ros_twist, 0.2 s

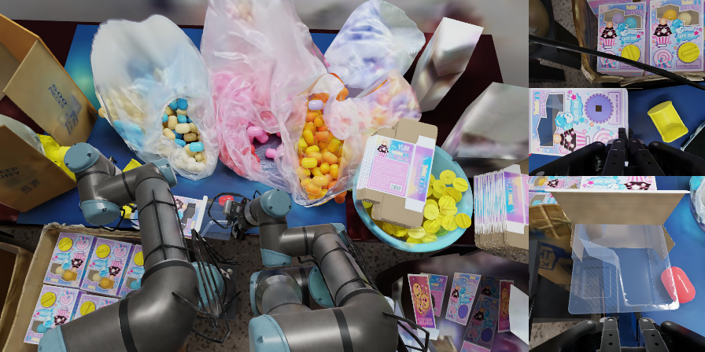R 211 97 29, 7 42 -91, 99 -17 0, 20. L 253 386 112, -4 -15 -99, 18 97 -15, 2. Camera -103 0 1209, 38 0 -93, 0 -100 0

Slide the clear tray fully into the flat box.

right_twist: {linear: {x: 0.010, y: 0.058, z: 0.000}, angular: {x: 0.16, y: -0.02, z: 0.00}}
right_gripper: {position: 0.020}
left_twist: {linear: {x: 0.000, y: 0.000, z: 0.000}, angular: {x: 0.00, y: 0.00, z: 0.00}}
left_gripper: {position: 0.001}
